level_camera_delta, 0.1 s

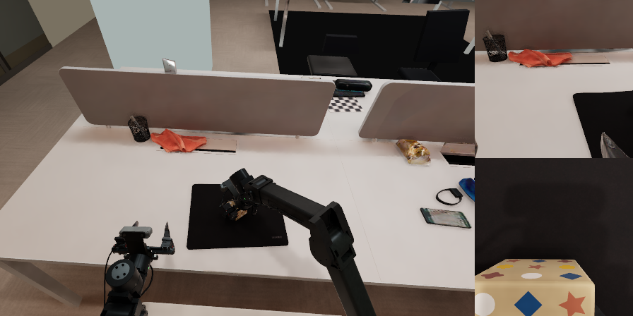R 18 811 523, -25 91 32, 79 0 61, 57. L -242 680 369, 3 8 100, 100 -1 -3, 87. Camera 847, 2 72 70, 100 -2 0

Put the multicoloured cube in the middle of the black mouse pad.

R500504500500500500459
